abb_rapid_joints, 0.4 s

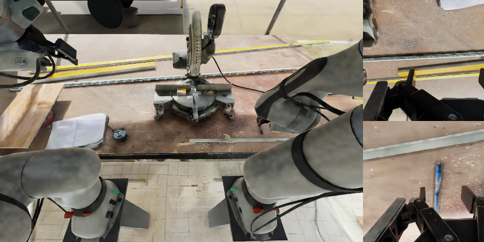R joints 12 -9 -44 -174 -1 180 -23, 312 -461 56, 22 -2 -98, 14 99 1, 54. L joints 5 -64 6 -159 2 125 7, 346 363 403, 49 1 -87, -2 100 0, 88. Camera -124 -26 705, 59 -1 -81, -2 -100 -1
T_ROB_R: MoveAbsJ [12.1,-8.6,-43.6,-174.1,-1.0,179.8,-22.7], vmax, fine, tool0;
T_ROB_R: g_MoveTo 54.3;
T_ROB_L: MoveAbsJ [5.2,-63.7,5.9,-159.0,1.6,125.1,7.4], vmax, fine, tool0;
T_ROB_L: g_MoveTo 88.0;

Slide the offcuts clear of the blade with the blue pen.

T_ROB_R: MoveAbsJ [46.4,-5.5,-76.0,-172.8,5.4,184.0,-27.7], vmax, fine, tool0;
T_ROB_R: g_MoveTo 53.7;
